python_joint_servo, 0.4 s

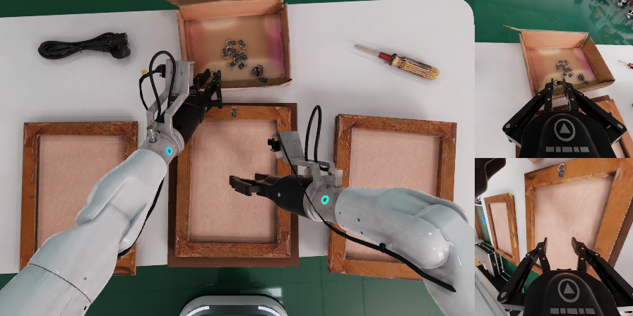R joints 85 -64 -68 61 -95 -57 110, 458 -32 50, 15 49 -86, 9 -87 -49, 60. L joints -85 81 94 -32 132 8 -141, 690 40 45, 69 -31 -65, -19 -95 25, 23. Camera 447 -6 856, 7 -1 -100, 0 -100 1
right.servo_j([1.492, -1.122, -1.181, 1.069, -1.658, -0.997, 1.911])
right.gripper.move(0.060)
left.servo_j([-1.478, 1.419, 1.641, -0.553, 2.296, 0.132, -2.459])
left.gripper.move(0.023)

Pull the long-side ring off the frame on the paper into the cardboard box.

right.servo_j([1.489, -1.124, -1.186, 1.063, -1.663, -0.999, 1.913])
left.servo_j([-1.507, 1.462, 1.770, -0.482, 2.167, 0.071, -2.446])
left.gripper.move(0.036)
